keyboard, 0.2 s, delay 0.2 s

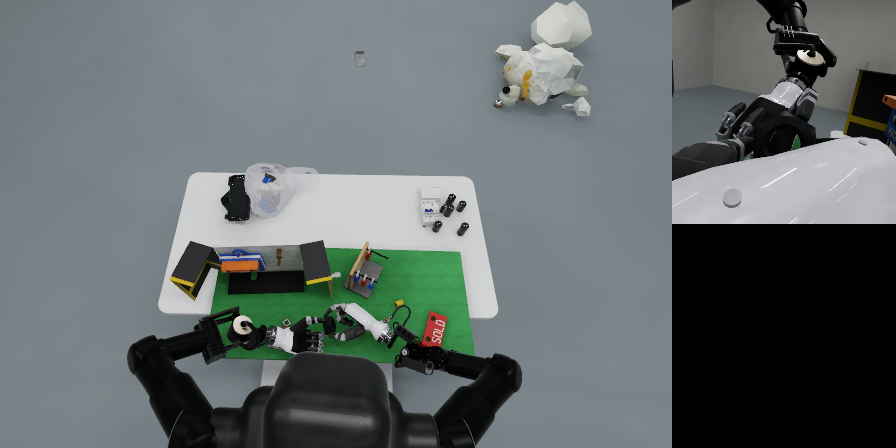R -12 1097 246, -96 -11 -26, -25 -14 96, 48, tips -57 106 188, -62 176 204, -63 120 151, -83 124 141, -103 129 132. L -18 1100 248, 83 -27 49, 44 86 -27, 46, tips 35 107 188, 38 187 198, 43 126 147, 64 131 139, 85 135 132. Camera 1286, 1 88 47, 100 -1 0

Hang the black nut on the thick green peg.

R> r1 z8 thumb 0 -1 0 L> f1 x46
